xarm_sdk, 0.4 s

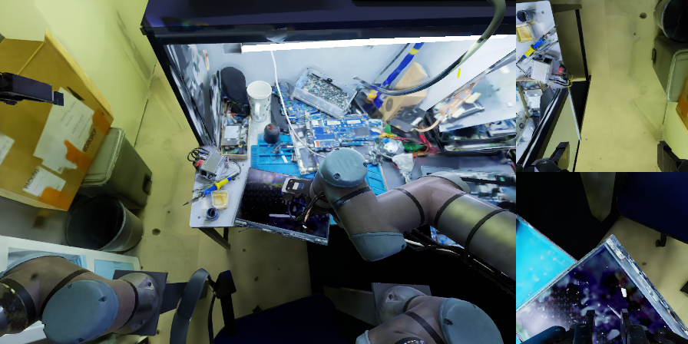R 265 -124 84, 0 0 -100, -64 76 0, 29. L 366 448 433, 49 -2 -87, 2 100 -1, 88. Camera 81 14 748, 42 4 -90, 5 -100 -2
right.set_servo_cartesian([264.7, -124.2, 84.5, -179.9, 0.2, -139.9])
right.set_gripper_position(284)
left.set_servo_cartesian([366.2, 448.4, 433.3, -179.7, 29.3, 178.9])
left.set_gripper_position(850)

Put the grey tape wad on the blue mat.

right.set_servo_cartesian([237.0, -115.8, 53.5, -179.9, 0.2, -128.7])
right.set_gripper_position(247)
